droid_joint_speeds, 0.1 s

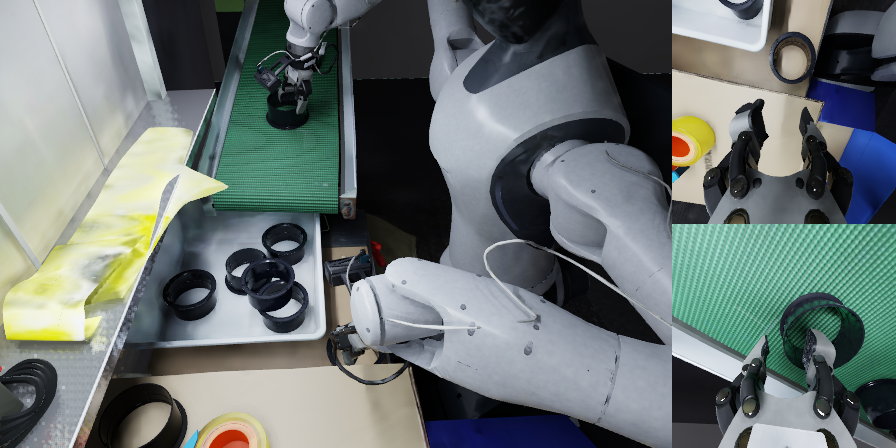R joints 98 -42 -96 -107 24 -16 62, 370 -435 332, 19 -3 -98, 50 -85 13, 49. L joints 9 -4 -11 -125 10 -44 -56, 303 245 228, 6 -42 -90, -99 -13 0, 43. Camera 402 628 818, -10 -75 -65, -99 14 0

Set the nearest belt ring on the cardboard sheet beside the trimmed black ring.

[-0.03, 0.03, -0.03, -0.02, -0.06, 0.03, -0.06, 0.58, 0.00, 0.00, 0.00, 0.00, 0.00, 0.00, 0.00, 0.63]
